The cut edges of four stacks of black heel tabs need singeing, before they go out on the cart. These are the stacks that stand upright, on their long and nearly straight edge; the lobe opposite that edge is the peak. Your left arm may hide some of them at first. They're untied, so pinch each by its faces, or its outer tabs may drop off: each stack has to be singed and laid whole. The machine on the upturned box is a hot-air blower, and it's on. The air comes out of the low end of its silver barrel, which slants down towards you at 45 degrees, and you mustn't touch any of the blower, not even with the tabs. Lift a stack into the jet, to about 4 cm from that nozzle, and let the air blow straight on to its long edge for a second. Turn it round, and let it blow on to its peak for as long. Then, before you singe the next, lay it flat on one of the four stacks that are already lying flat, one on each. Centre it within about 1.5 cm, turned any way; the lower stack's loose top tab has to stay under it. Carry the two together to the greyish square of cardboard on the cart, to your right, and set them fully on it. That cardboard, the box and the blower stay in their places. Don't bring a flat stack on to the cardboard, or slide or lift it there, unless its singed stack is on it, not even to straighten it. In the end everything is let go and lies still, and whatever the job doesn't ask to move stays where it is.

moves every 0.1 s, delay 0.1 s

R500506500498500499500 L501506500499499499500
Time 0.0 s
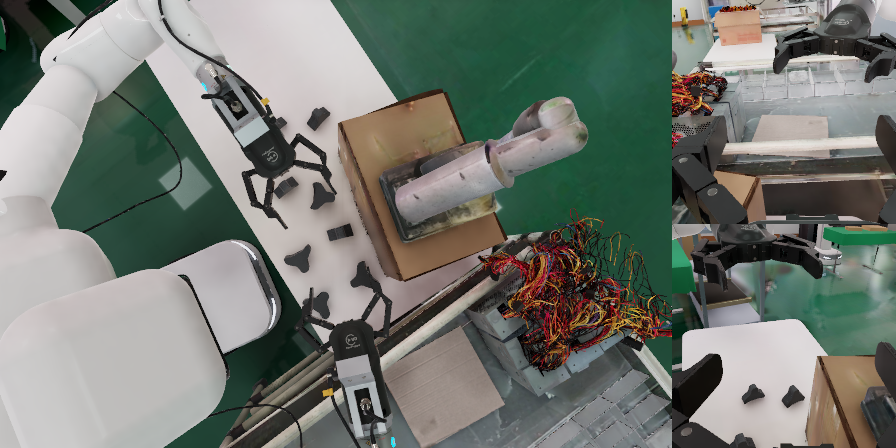C585 R499670241477510597597494524097e479670120 L490667261558505418418506443097e383673328

R501512499497499498500 L503512499
R502526497493498496500 L506527497497497499500
R502537496490497494500 L509539497496495497500
R501551492487495491500e512485504 L510556495494491498500
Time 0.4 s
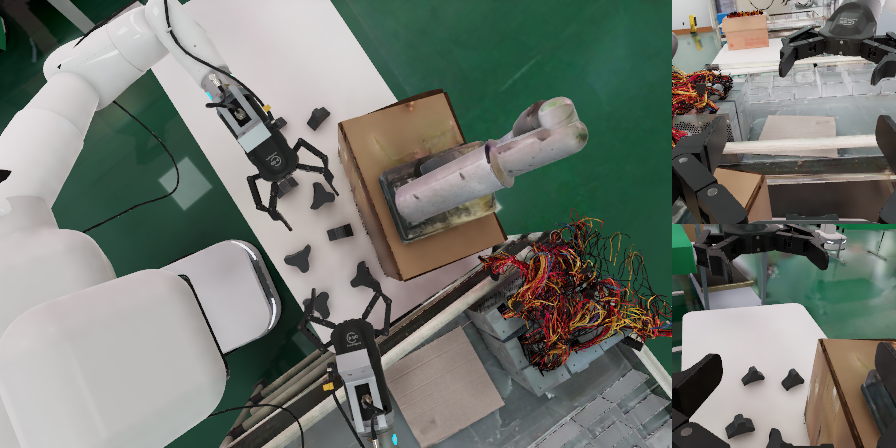C585 R499680240476521595596490527097e481668121 L492677261561501421421507439097e380680323

R502560489484493490500e515482506 L512563496494487498500
R504565484482493491500 L509570496495484499500e471539457
R504563483482492490500 L509569498496483500500
R502564480482490490500 L506570499497481502493
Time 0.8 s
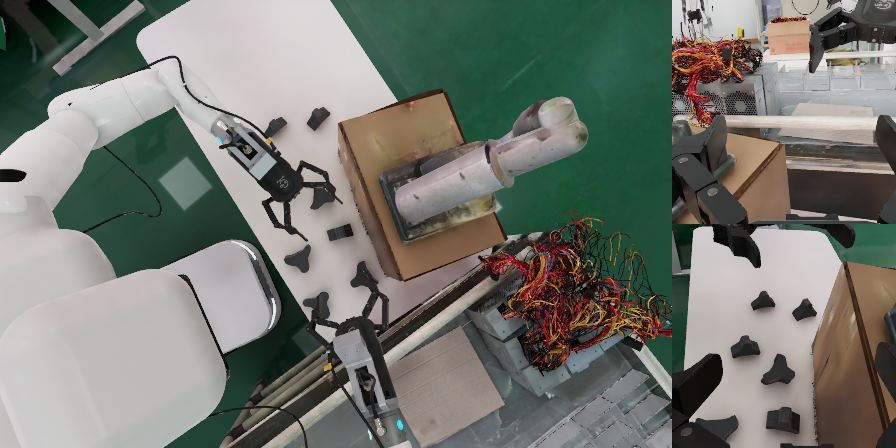C585 R500706234471547584590485540097e487663125 L496704260576495436436507424097e370695306

R502562478482489490500 L504569500498479503493
R502561475481487491500e519482521 L500571499499479507489
R502559473481486490500e519480523 L499571501500478509493
R506555469480486490500 L495570501501478510490
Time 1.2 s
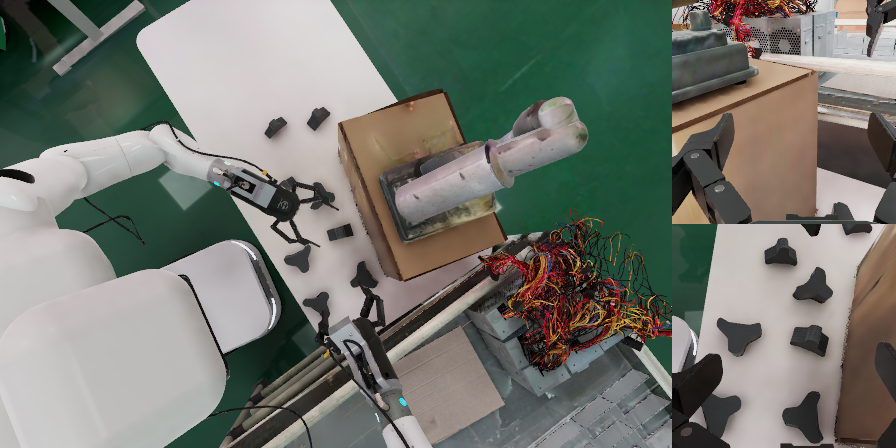C585 R501732223466571562579486559097e494659134 L497733261592501462462505408085e359704282

R504554465479484491500 L493570501500479512493
R502543469482484493500 L490569501501480514490
R501533473484485494500 L488569502501481516493
R501521482489490496500e509486519 L485567500499482518490e487493475
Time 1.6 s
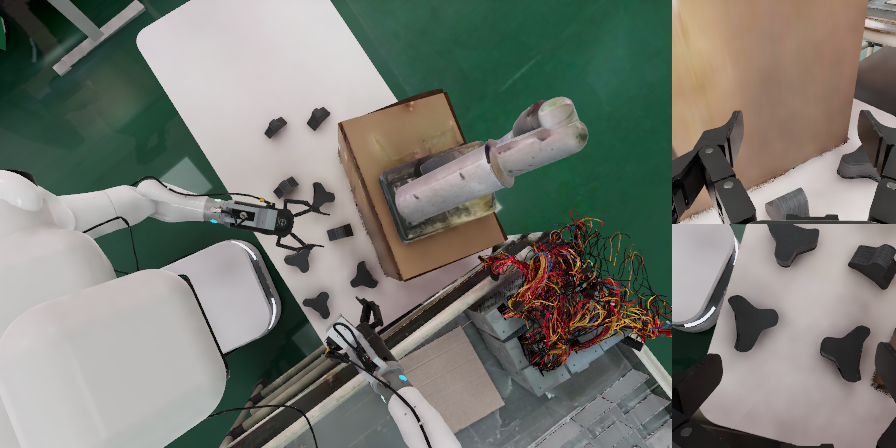C585 R503751209465588532563496578097e499655145 L493762262597521490489504401074e353705260

R500512489494493498500e506486511 L484565500498484518493
R502505495497498499500 L483558498495487517494
L483552496494489515500
L486537493494492511500
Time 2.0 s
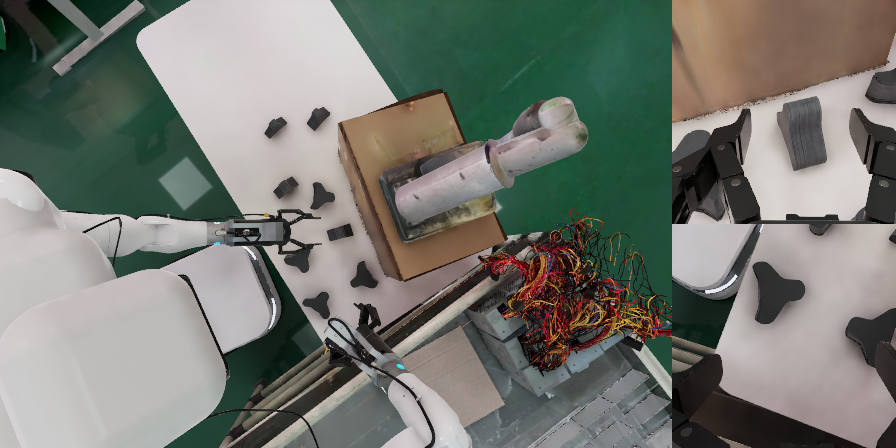C585 R503754206465590525559500581097e501651149 L487782263591540507506504400066e351704255

Re502491499 L490526494495494508500
Re502491499 L496513496495496504500
R502499500 L501502498496498501500
L502498499
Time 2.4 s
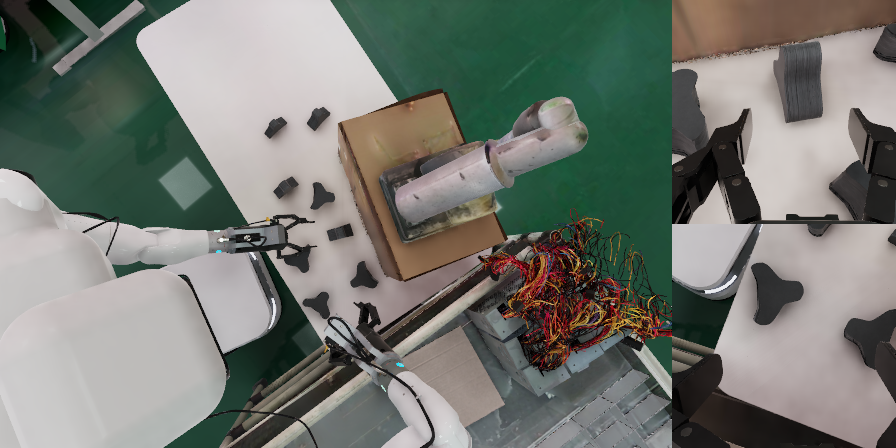C585 R503754207465590525559500581097e501650149 L485789262588547509511500401066e351704255

hold
hold
hold
hold
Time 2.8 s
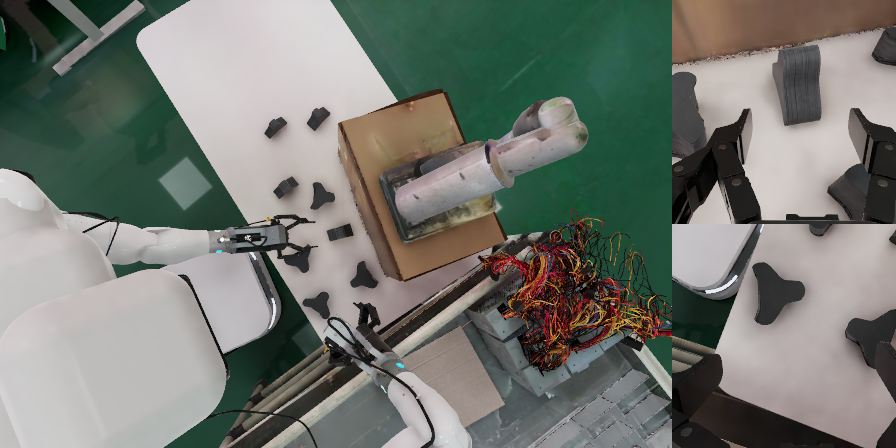C585 R503754207465590525559500581097e501650149 L485789262588547509511500401066e351704255

hold
hold
L501501500
hold
L503503500500501501500
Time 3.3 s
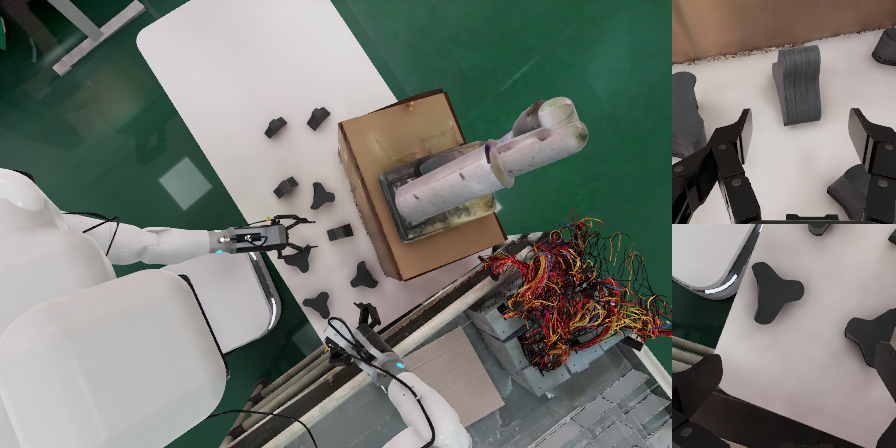C585 R503754207465590525559500581097e501649149 L485789262588547509511500401066e352705255

L505504500
L507505502501501501500
L507507502500500502500
L513509500499499503500
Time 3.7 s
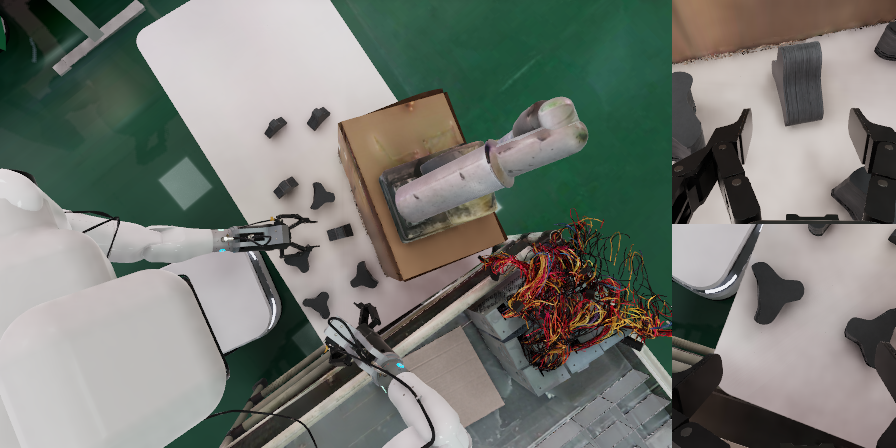C585 R503754207465590525559500581097e501649149 L487792262587549509509501400066e355706256

L519510499498498503500
L528511501497497501500
L533512504497498500500
L527507506
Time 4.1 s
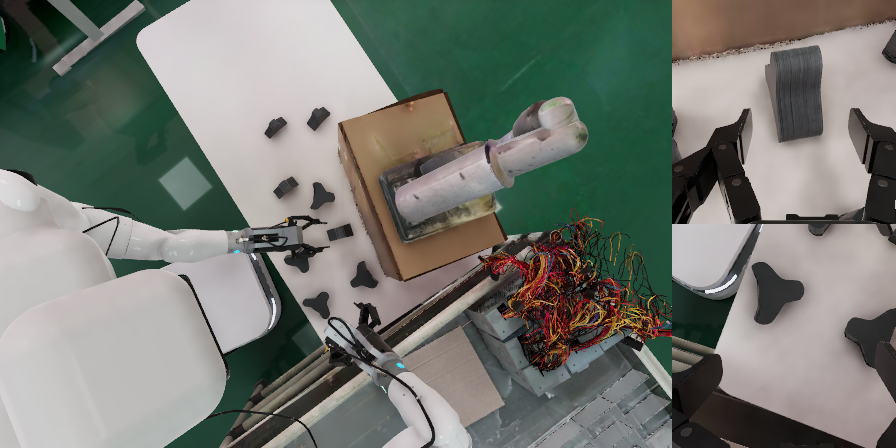C585 R503754207465590525559500581097e501649149 L497797262585552509511500401066e363709260

L518504505
L507503501501500500460
L503500502501500499460
L500501501500500500460
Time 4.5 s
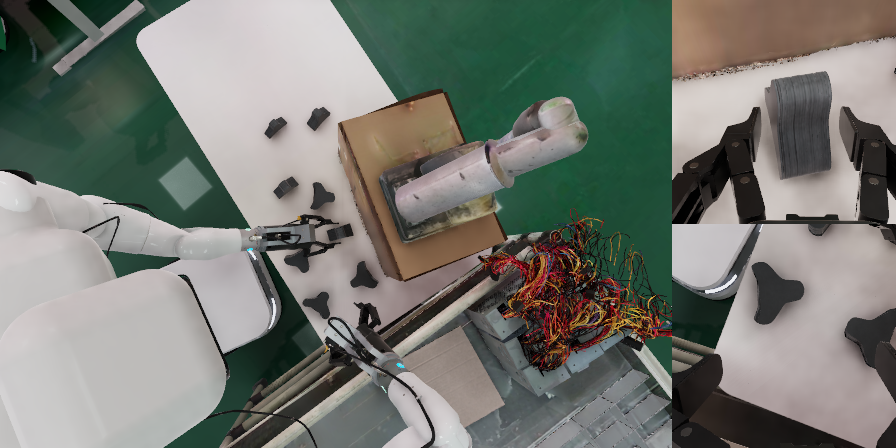C585 R503754207465590525559500581097e501649149 L501797262586551509511499401035e369711263

L500501503501500500465
L499501503500499500467
L499501502501500500468
L499501502500500500468
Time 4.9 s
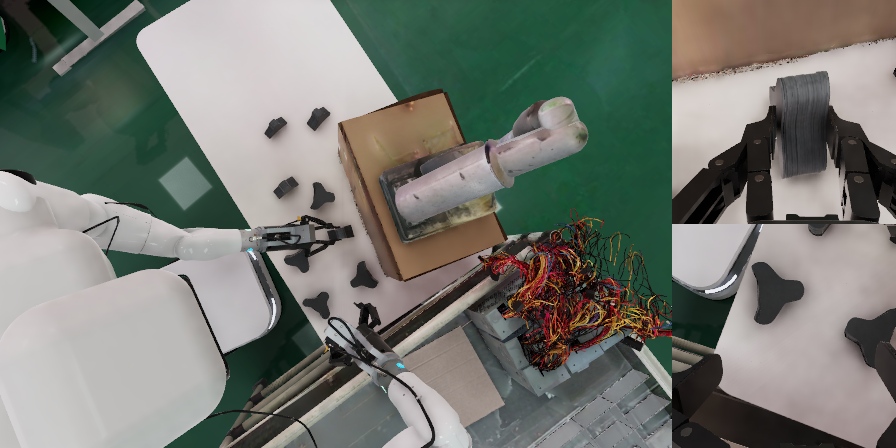C585 R503754207465590525559500581097e501649149 L502797263586551509511500401032e370711264

hold
hold
hold
hold
hold
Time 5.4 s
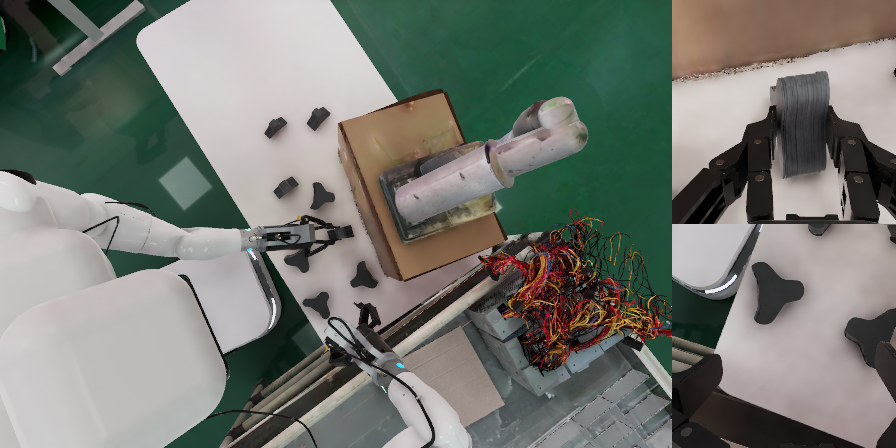C585 R503754207465590525559500581097e501649149 L502797263586551509511500401032e370711264

L500499501
L500497501
L500493500
L501488496
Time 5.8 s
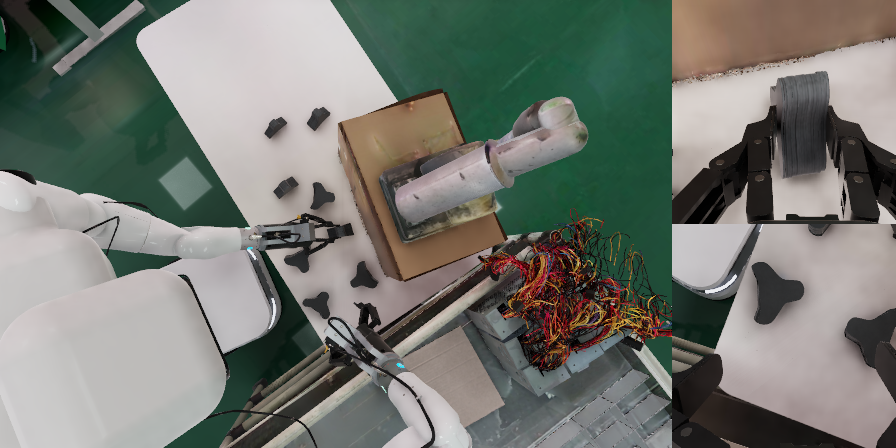C585 R503754207465590525559500581097e501649149 L501797265585551510511502401032e368710264

L503465494505505495490
L504445494512511491490
L503439495524517488490e482492533
L503439495532520485490e490492542
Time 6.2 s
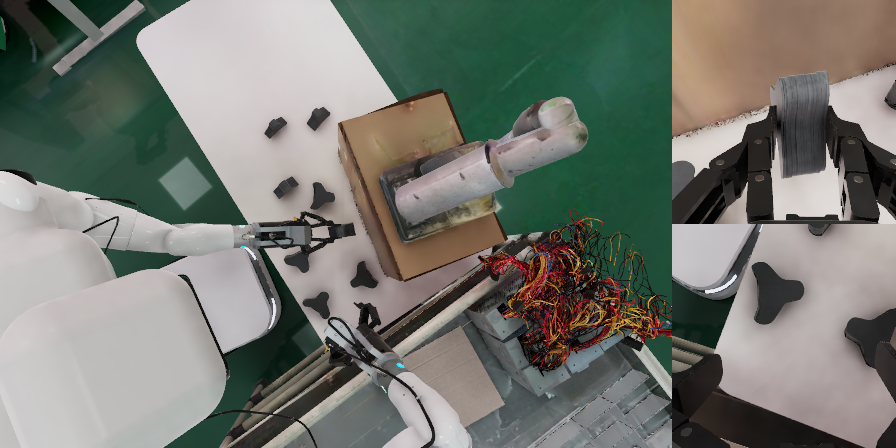C585 R503754207465590525559500581097e501649149 L502779263591540506498520402032e362708269

L504438495536520483490
L505438494536519482490
L504438491535518481490
L504437493536518480490
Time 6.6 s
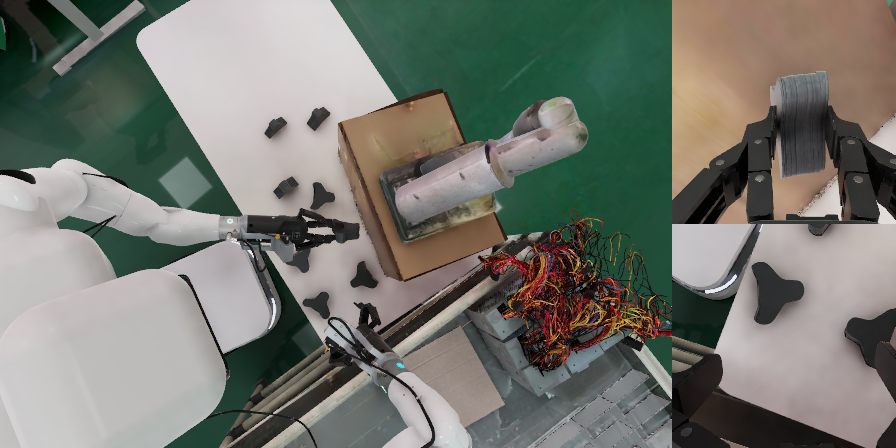C585 R503754207465590525559500581097e501649149 L503754261599516495485568428031e361705284

L505435491536517479490e505492526
L505434493536516478490e506491524
L508432493536515477490
L511429496535514476490
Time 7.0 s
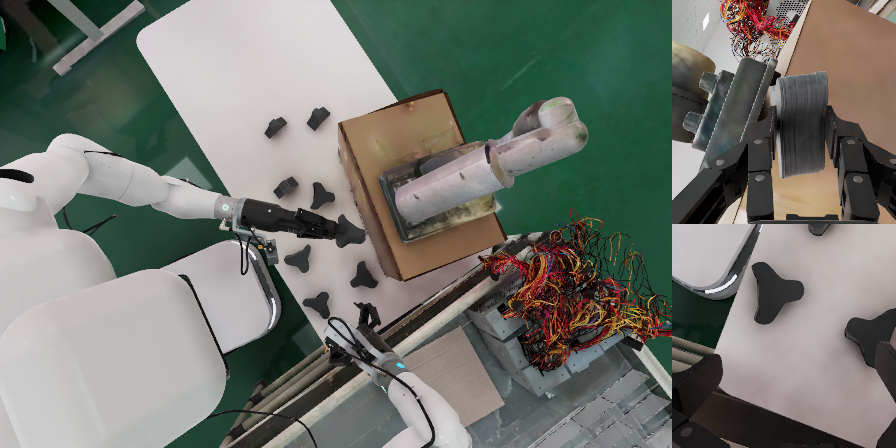C585 R503754207465590525559500581097e501649149 L505728259596494474499597476031e365701296

L514427498534512475490
L514428499533511475490e526489525
L516429501531509476490e526489521
L518431503531507476490
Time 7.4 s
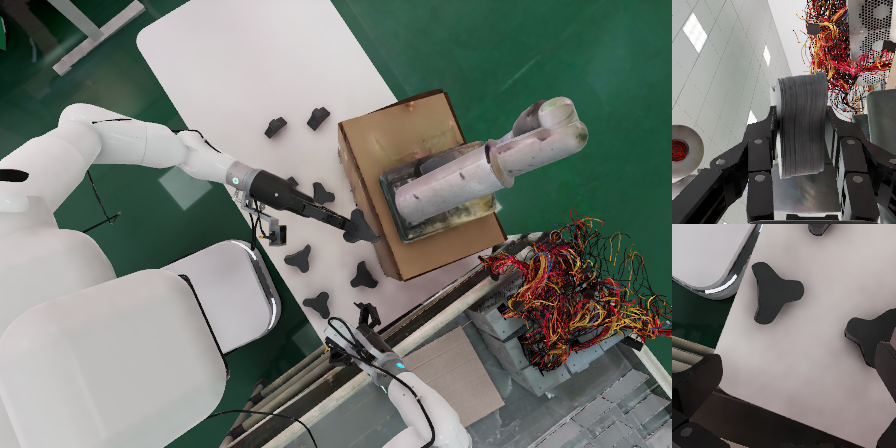C585 R503754207465590525559500581097e501649149 L511700259586480453533592521031e375695309

L516440504526505480490
L513448505521504484490
L508466501514502490490e514494506
L505478499508501493490e508502498
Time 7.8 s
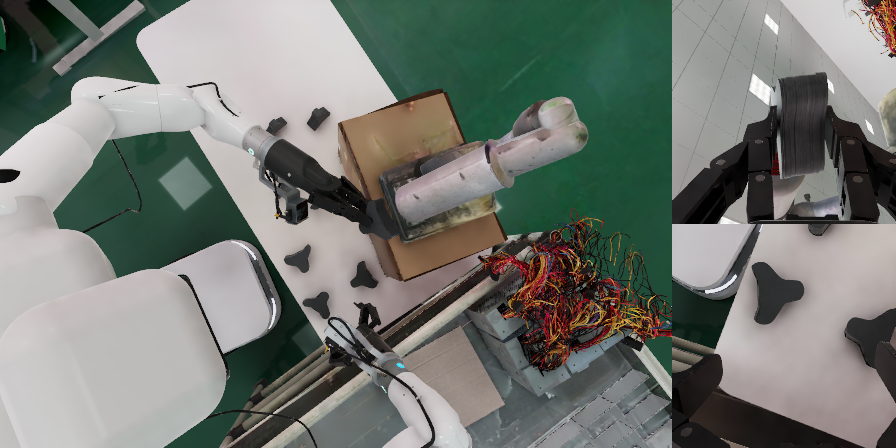C585 R503754207465590525559500581097e501649149 L517679263578477442553572544031e385689317

L501492495504501497490
L500495496
L500497497
L500498497
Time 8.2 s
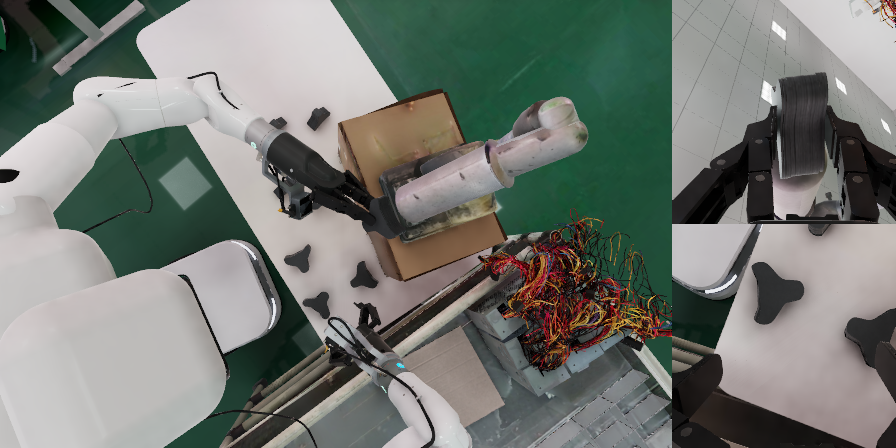C585 R503754207465590525559500581097e501649149 L517677262578478441555569546031e386689317

L500498497
L500498497
L500499498
L500499498
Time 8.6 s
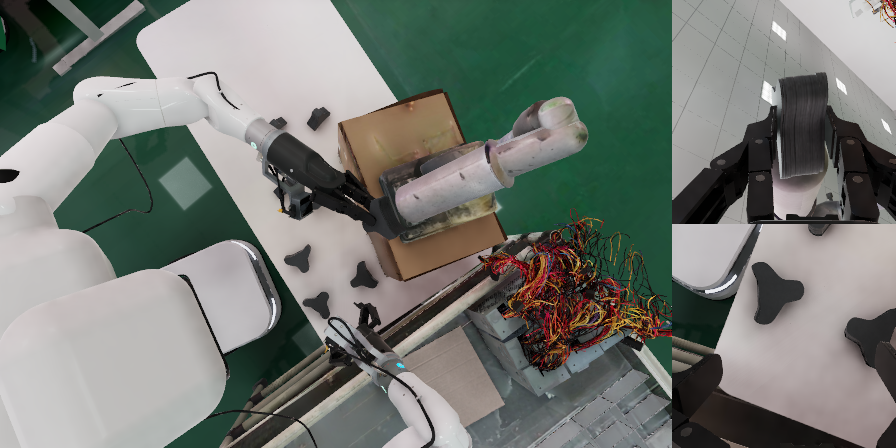C585 R503754207465590525559500581097e501649149 L517677262577478441555569546031e386689317

hold
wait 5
L501501499498502503490
L502501498495504506490
Re501491499 L503503498490507514490e509491508
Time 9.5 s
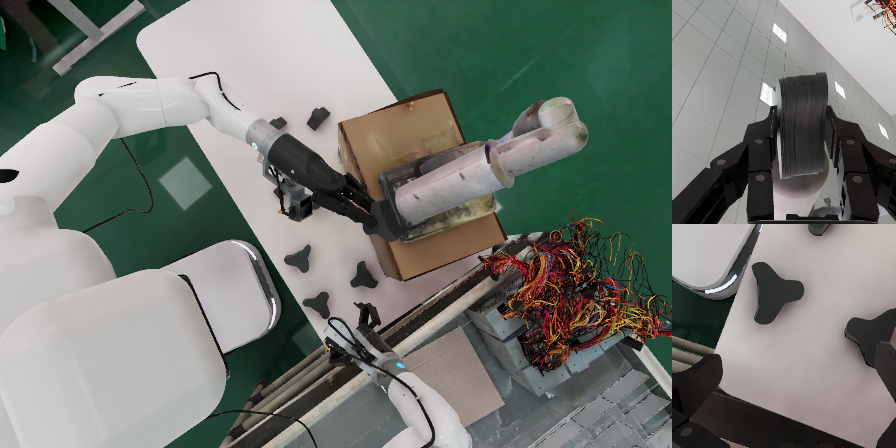C585 R503754207465590525559500581097e501649149 L518677260576479439554574541031e388687318

Re502490499 L504504497485511521490e514485512
L505505496483513527490
L505506495480514533490
L504506496480512537490
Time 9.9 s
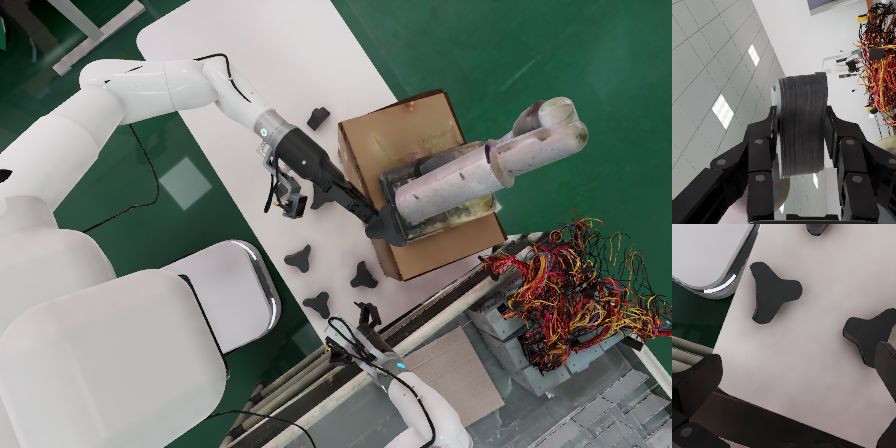C585 R503754207465590525559500581097e502647149 L520679258570490429521597508031e395678324

L503505497481510539490
L502505499483507540490
Re501490500 L501505499484505540490
Re502489500 L500504500485502541490
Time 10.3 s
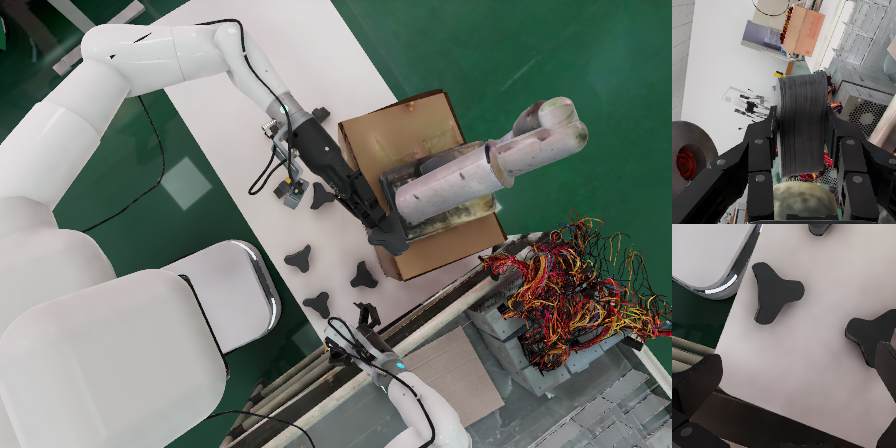C585 R502754207465590525558500581097e502647149 L521681256562509422460589479031e406662330

L499503499486500543490
L499501500488497543490
L498501501490495543490
L497499502492491543490
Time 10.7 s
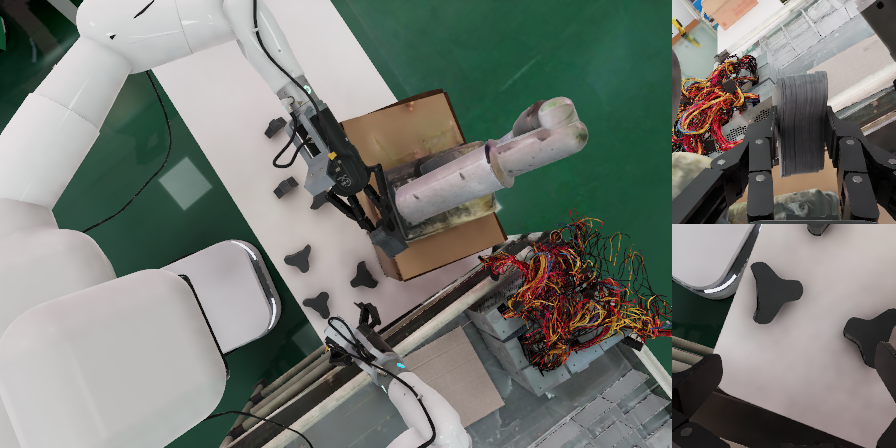C585 R503754207465590525559500581097e502645149 L521683256552531420417539461030e415644330

L496498502493488543490e522458491
L496496504495484542490e517457489
Re501492501 L495497504497481542490
Re501492501 L495494506498477540490
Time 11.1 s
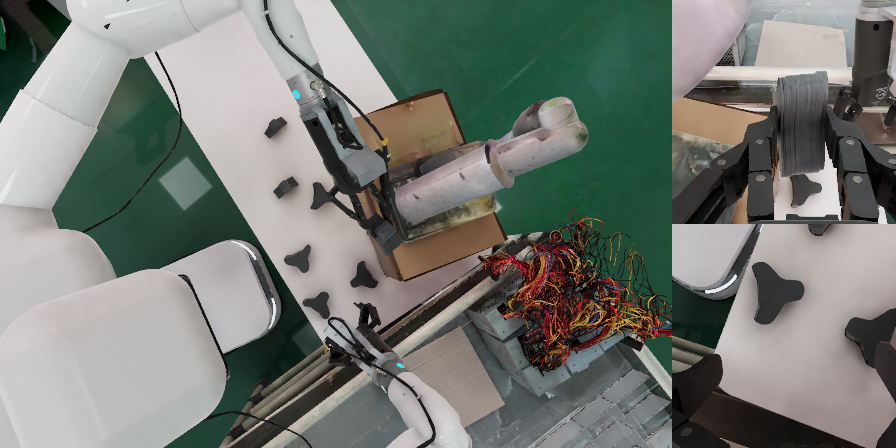C585 R503754206465590525559500581097e502644150 L519682258543554427423478439030e423626326

L494493506500474538490
L494494507501476531490
L495494505502479524490
L496497504502485516490
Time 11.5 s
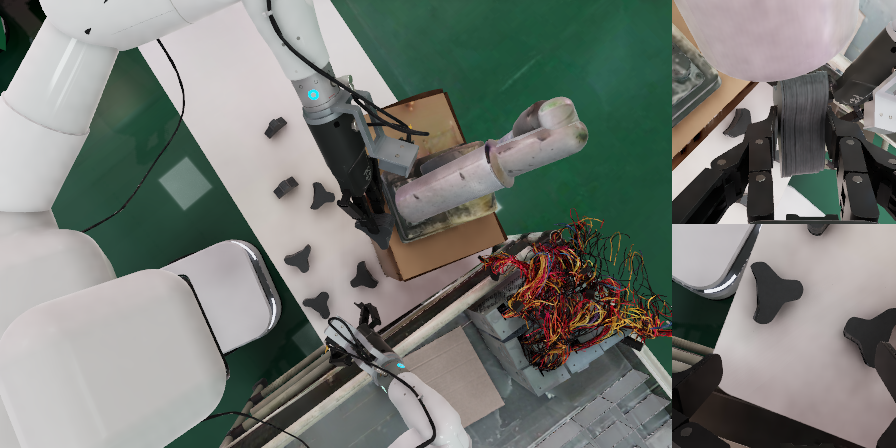C585 R503754206465590525559500581097e502643150 L517680260536572441470450419030e429609318

L497497502502492509490
L498500502501496504490
hold
hold
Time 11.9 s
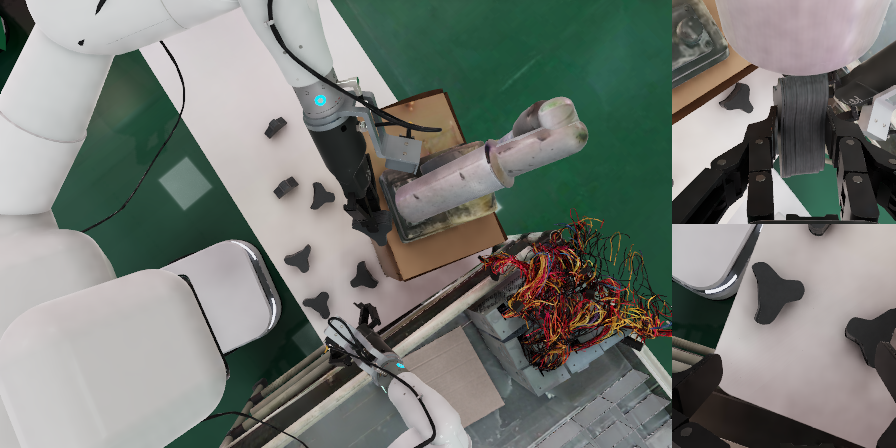C585 R503754207465590525559500581097e502643150 L516679260534576445479449416030e430604314

L501499502
L501499502
hold
hold
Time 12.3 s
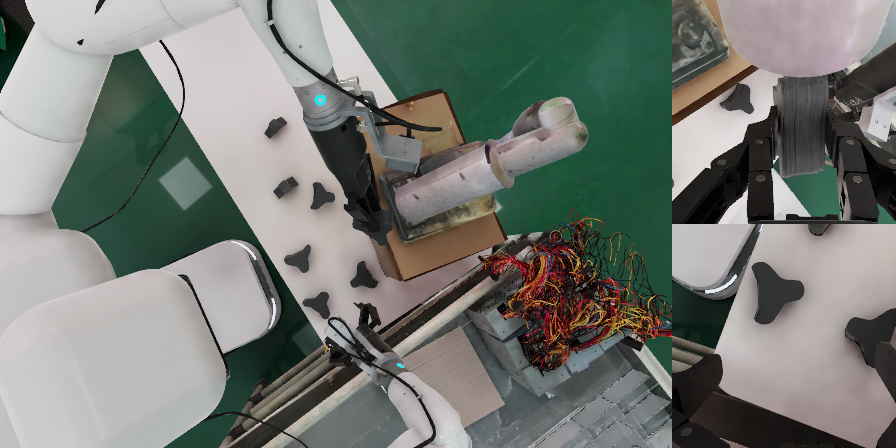C585 R503754207465590525559500581097e502643150 L517679261535576445479449416030e430605314

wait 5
L496506498497501500490
L493511496494502501490
Re501494501 L484526490488504502490
Re501493501 L477535484483505501490
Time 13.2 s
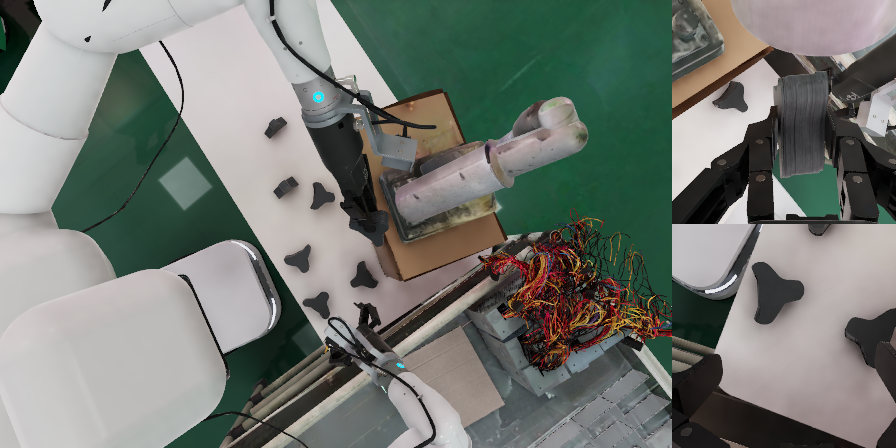C585 R503754207465590525559500581097e502642150 L514684259532571438476442422030e429613318

L470549479481505501490
L469553472480506499490
L469557466481505498490
L471557465482502498490
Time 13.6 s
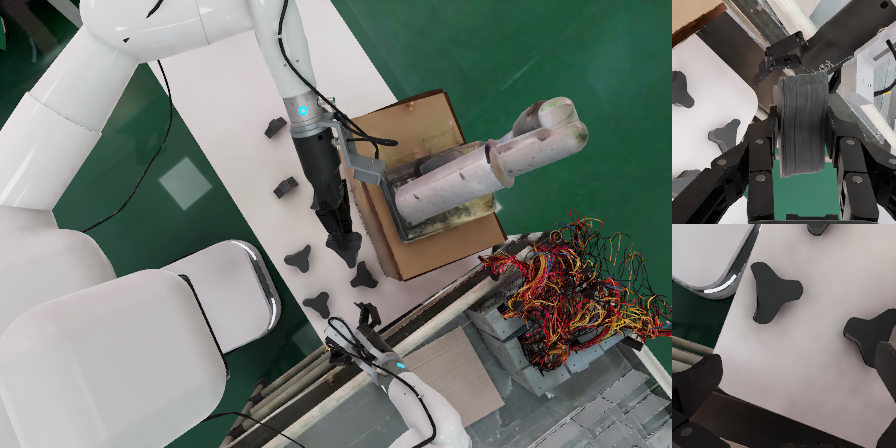C585 R503754207465590525559500581097e503641150 L501706248527551418468425442030e424637326

L475557464484498499490
L478559464486495501490
L484560465487491504490
L488562465488487507490
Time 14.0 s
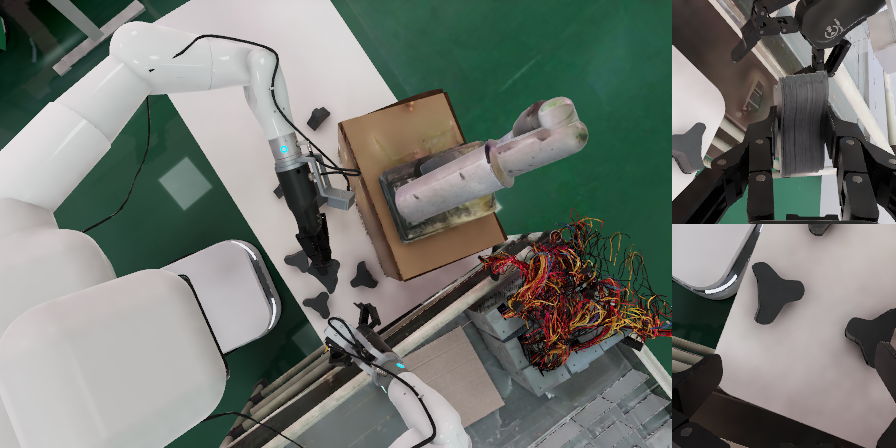C585 R503754207465590525559500581097e503641150 L492730234533534412470415457030e415664324

L491564463490485510490
L493564463490484512490
Re501494501 L495563465491482514490e469552467
Re501494501 L495564466492480516490
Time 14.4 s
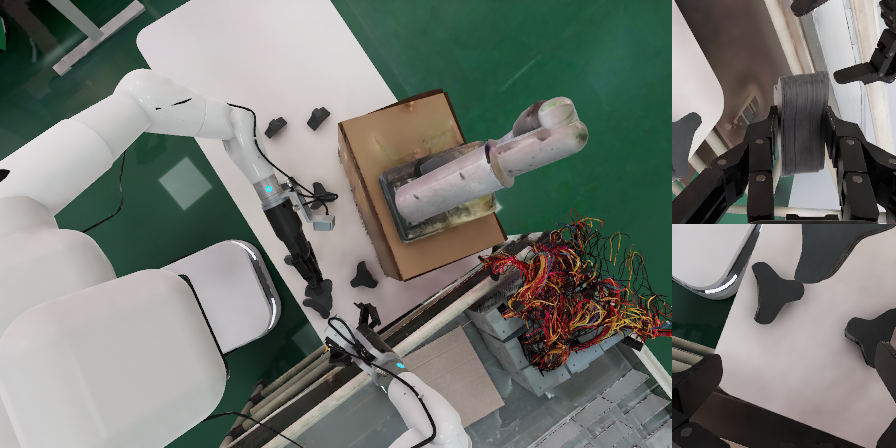C585 R503754207465590525559500581097e503641150 L489757221548529417494407464030e405686314

L495555470494483515490
L495546473494485514490
L499529482496489509490
L496520487497493506490
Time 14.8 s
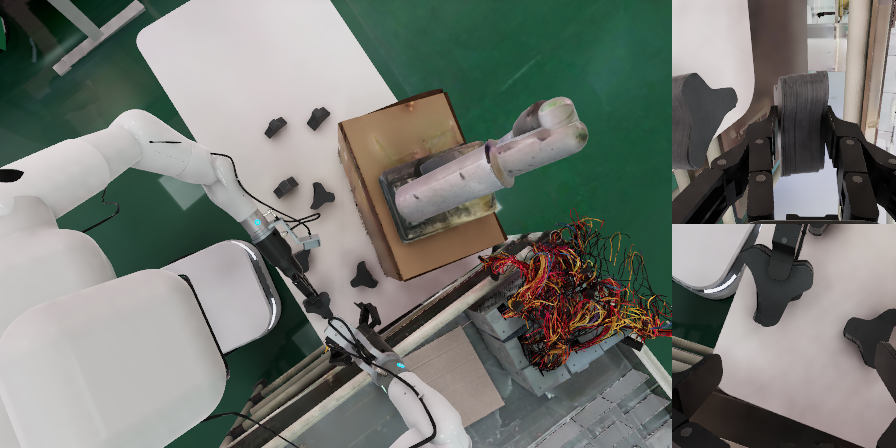C585 R503754207465590525559500581097e503640151 L487777211559534427519406472030e396698304

L501507495499497503490
L500502496
L501498499
hold
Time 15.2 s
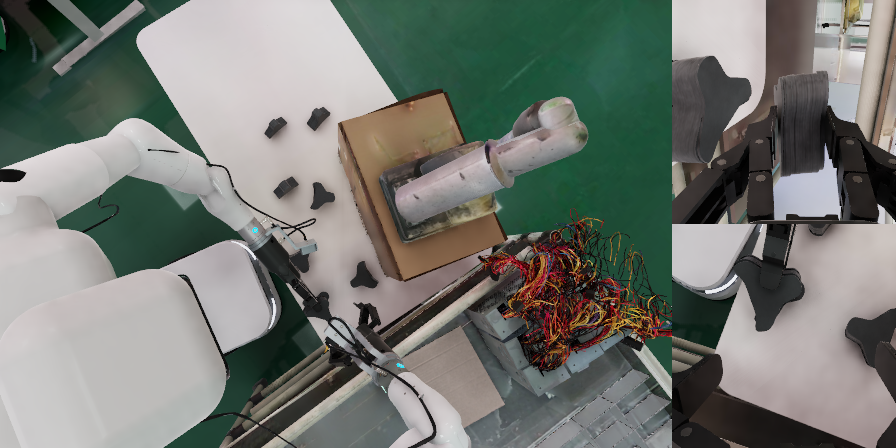C585 R503754207465590525559500581097e503639151 L487779210560535428522406473030e394701301

hold
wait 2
L500504500
L499508501
L498513500
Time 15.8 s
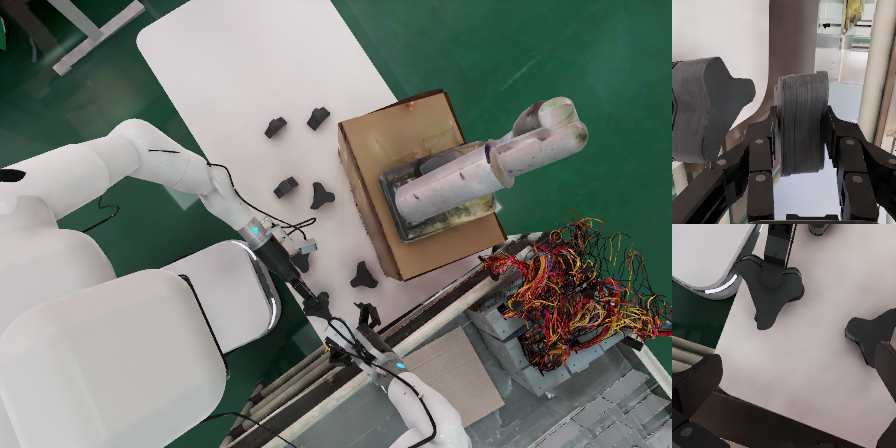C585 R503754207465590525559500581097e503639151 L487781211560535428522406473030e395701299

L497517498
L498514497
L499508496
L499503497499500499514
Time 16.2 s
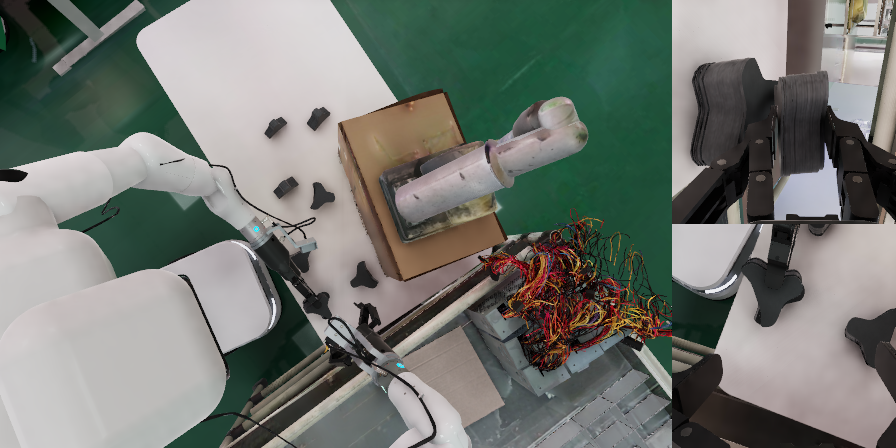C585 R503754207465590525559500581097e503639151 L487786211560535428522406473030e397704294

L499501498499499500514
L498501498499499501512
hold
hold
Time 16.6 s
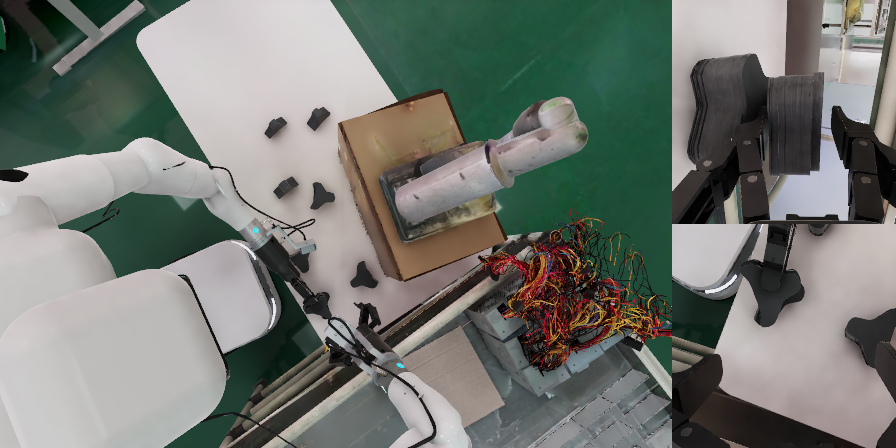C585 R503754207465590525559500581097e503640151 L486787210560534428522406474043e397704293

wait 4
R498507501499500499500 L500502501504500502500
R495514501 L500502502507500505500
R487530500496501498492 L498502504508501506500
R482544500494503497492 L498503506509501506500
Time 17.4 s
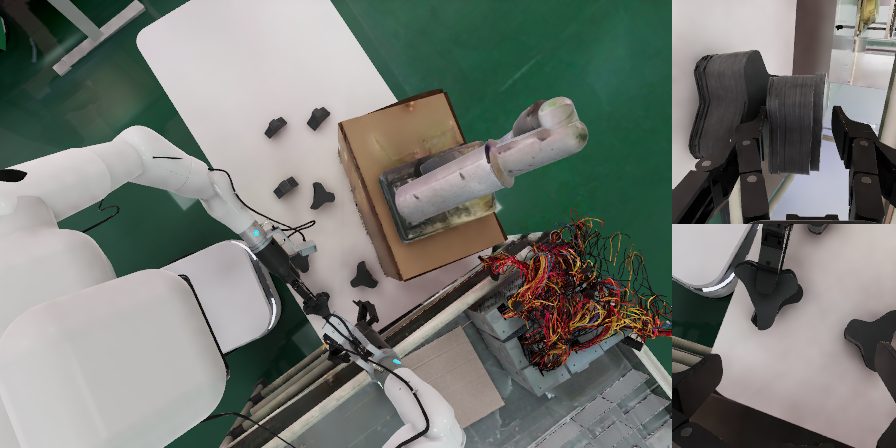C585 R501760208468592523560501580095e503641151 L486787210558542431528409468043e395701300

R478548501496502495491 L496503506509501505500
R478548502497501494495 L495501508508500505500
R483534500499500496500 L491500513504500503500
R489521500500500498500 L489497516
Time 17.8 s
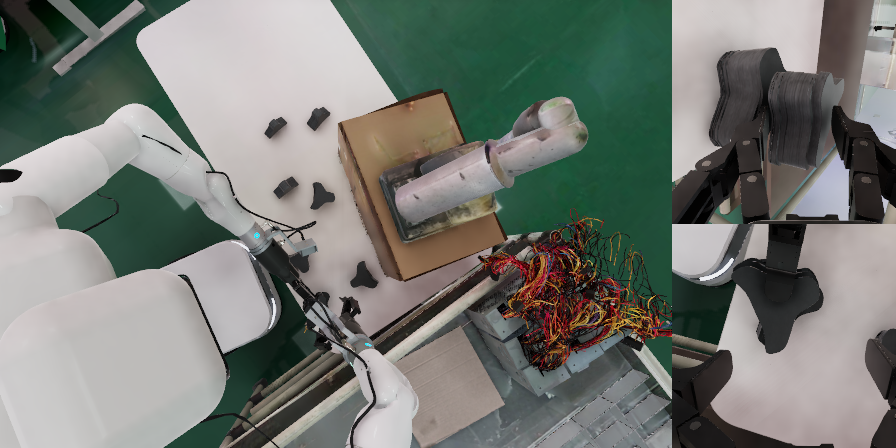C585 R493778208474595520562501578086e502646150 L484787213555552435534415460043e395696308

R496510500 L488498515499501499500
R498504498 L488497510496501497500
L485494517494500493500
L481489523493498490500
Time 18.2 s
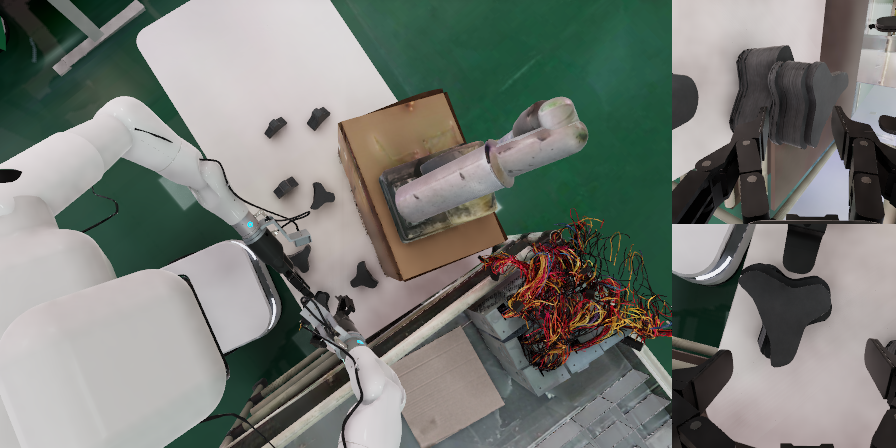C585 R492780209475595520563500578086e502648150 L479786220557546432529411463043e388695308

L478487534498494485500
L477485542502490479500
L477494546510485480500
L482498543516482482500
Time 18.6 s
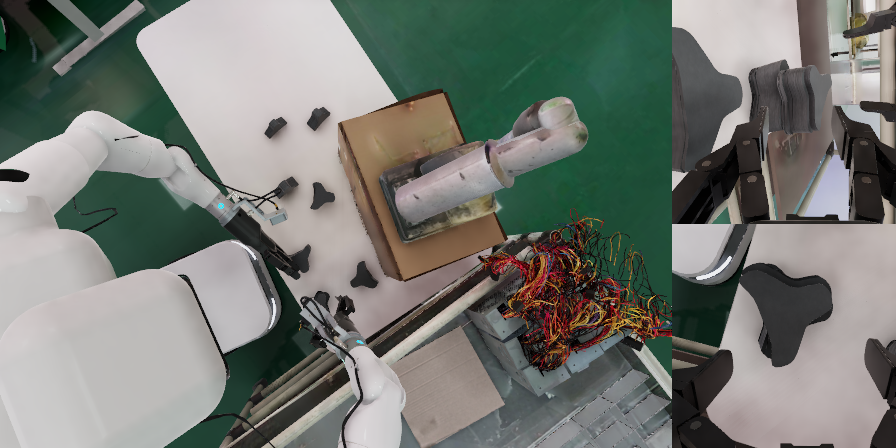C585 R492780208475595520563500578086e502648150 L470782238576532444508409458043e369699300

L485501540520481487505
L486505542523479491505
L485507542524479496506
L484509541525479499500
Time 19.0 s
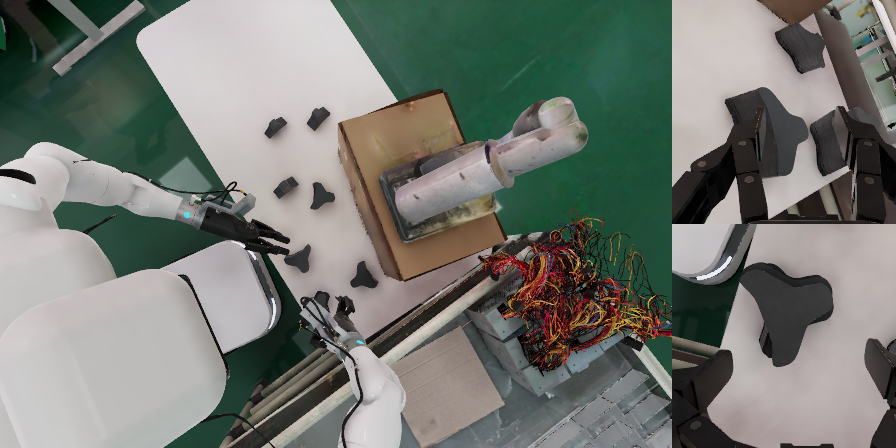C585 R492780208475595520563500578086e502648150 L464784256592533479510429431049e349699281

L482510542526479503506
L480510540526479507500
L478509541525480512506
L477509541524481515500
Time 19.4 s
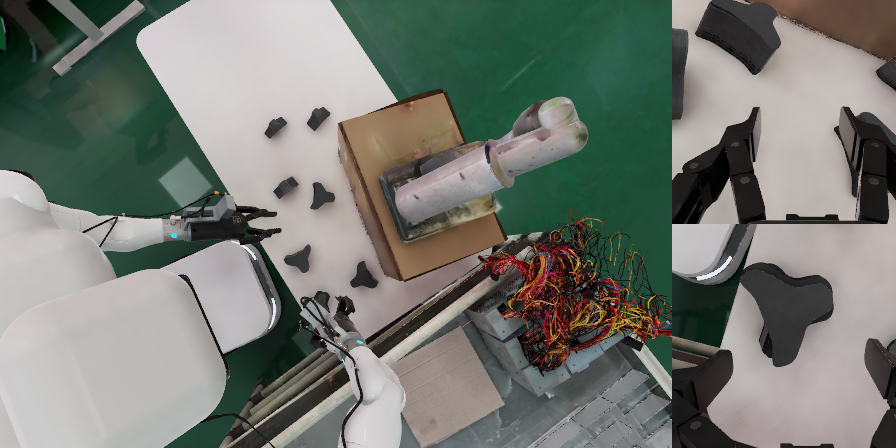C585 R492780208475595520563500578086e502648150 L455788275588542521537466413055e339697259

L478507534520484515500
L478508532517485516500
L481508524512488514500
L484508517508491512500
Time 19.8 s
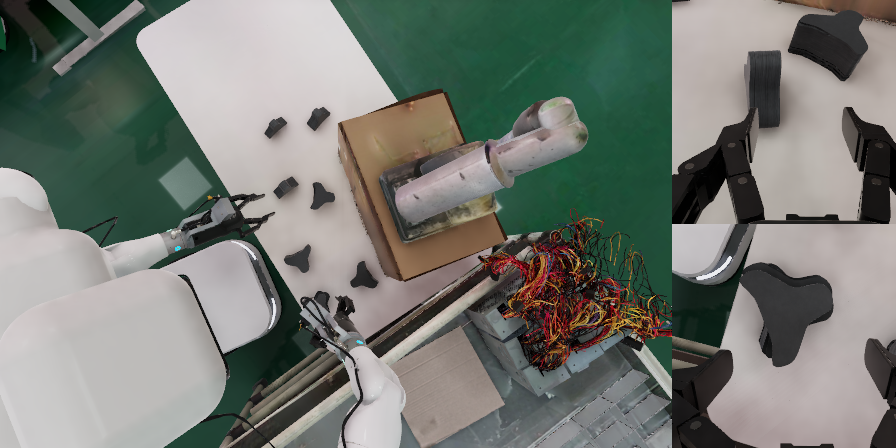C585 R492780208475595520563500578086e502648150 L448789286575548545553496416057e339696250

L492505506502495505500
hold
L502499500
L502499500
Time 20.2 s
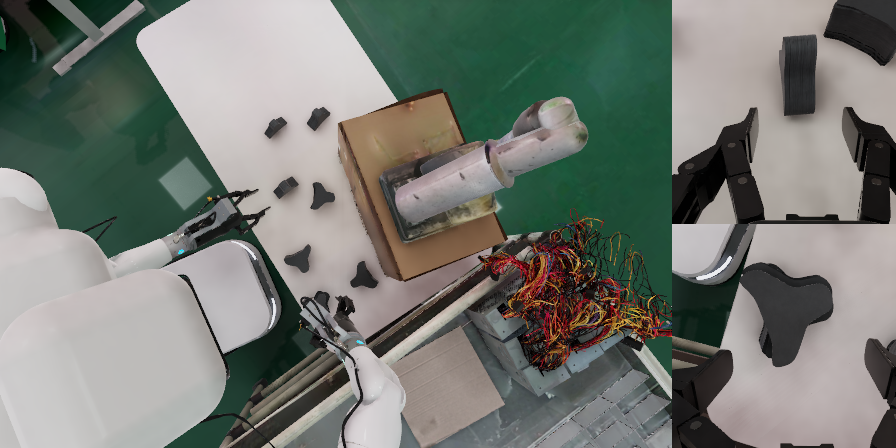C585 R492780208475595520563500578086e502648150 L446791288570551549557500418057e340697250

L503498500
L502498500
L502499499
hold
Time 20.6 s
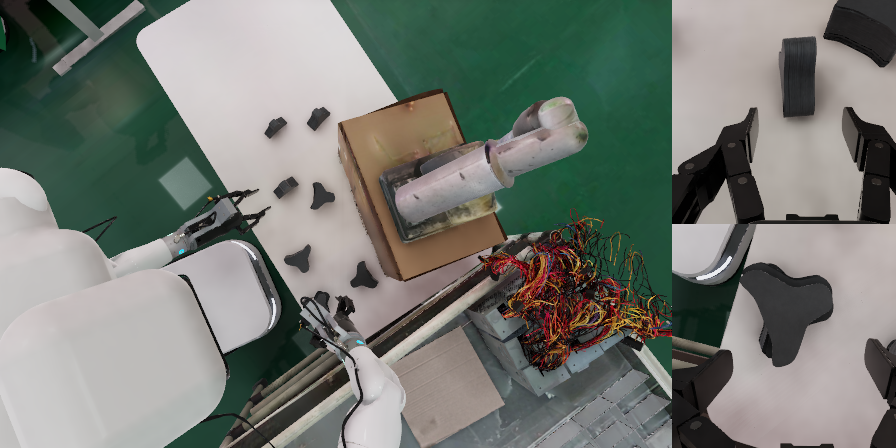C585 R492780208475595520563500578086e502648150 L446791288571551549557500418057e340697250

hold
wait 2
R499507501 L501502501
R499514502 L503503502501502499500
R496528505 L508506507502502497500e512511518
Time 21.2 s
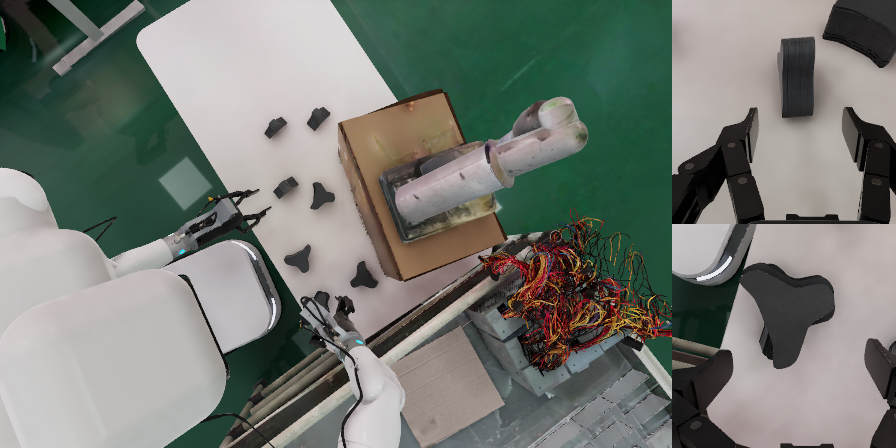C585 R492783208475595520563500578086e501651151 L447791288571550549557499418057e342699252

R493538509 L512508513503502497500e519515520
R490536508 L523510520502501498500
R491529508 L530514522
R494521507 L526511518
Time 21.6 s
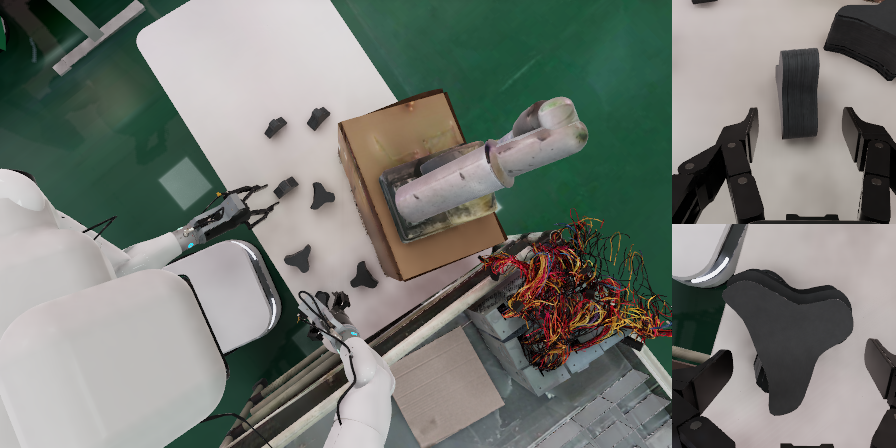C585 R489797211475595520563500578086e500659155 L456796294574547549555500417057e349703257

R496516506 L516507513
R499508505500499499460 L506505505500500500460
R499503503500499499460 L501502502500500500460e504502506
R500500501501499500460 L500501499500500500460e502501505
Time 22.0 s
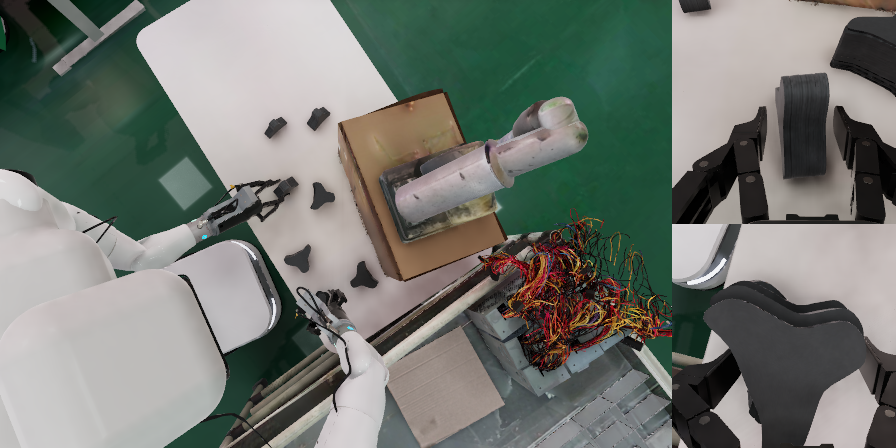C585 R488801212476595520563500578063e499663158 L460798297574547549555500417027e354706259

R500500501501500500460 L500500501500500500473
R500501501500501500460 L500500502501500500475
R500501501500500500460 L499500501500500500475
L500500501500500500476
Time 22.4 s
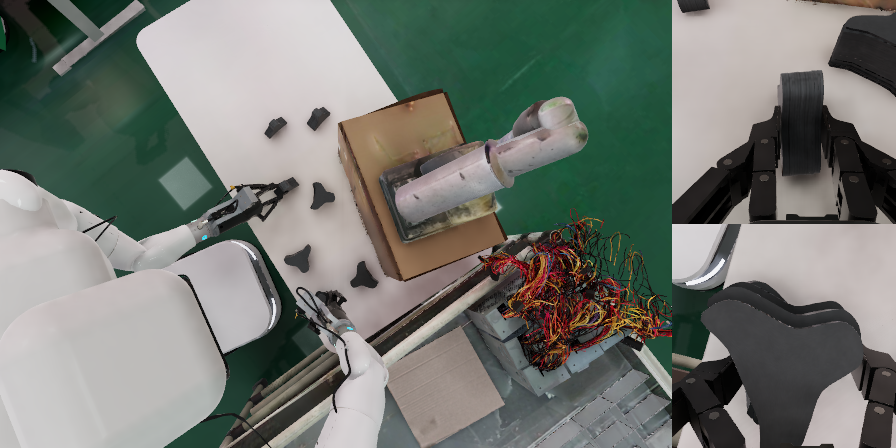C585 R488801212476595520563500578062e499663157 L460797298574546549555500417025e355706260

hold
hold
hold
hold
